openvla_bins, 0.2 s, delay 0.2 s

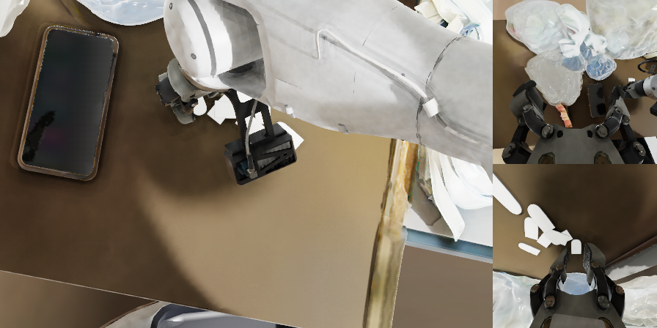R -58 -78 901, -18 18 97, -88 40 -24, 28. L -249 -179 639, 9 -65 75, 96 27 12, 120. Camera 880, 18 -18 -97

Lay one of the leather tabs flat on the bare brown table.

128 128 128 128 128 128 28 128 128 128 128 128 128 255
